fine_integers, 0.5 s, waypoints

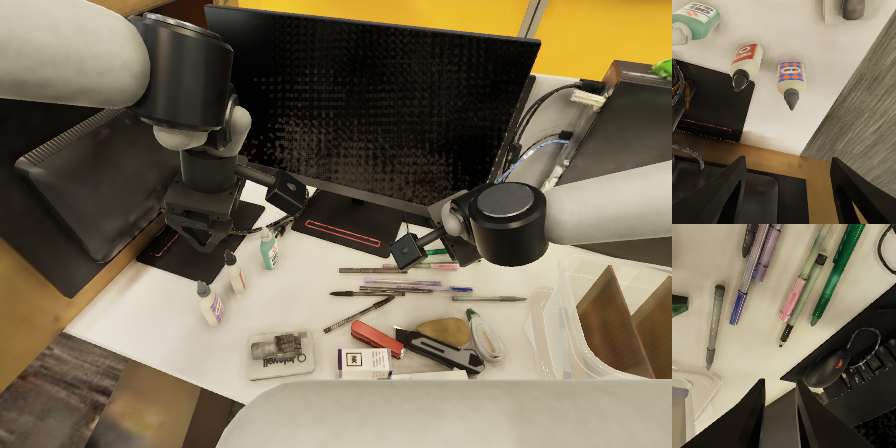R 418 -150 114, 33 -29 -90, 91 34 22, 19. L 360 224 219, 1 26 -97, -100 3 0, 55. Base. Camera 61 60 538, 69 0 -72, 0 -100 0
41822,-14980,11440,15830,21787,-548,1850,36031,22361,21926,-20521,21059,2640,5477,0,0,0

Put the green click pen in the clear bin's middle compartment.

46330,-8744,6059,17349,19285,-818,1901,36040,22363,21931,-20517,21048,2632,5562,0,1,-10
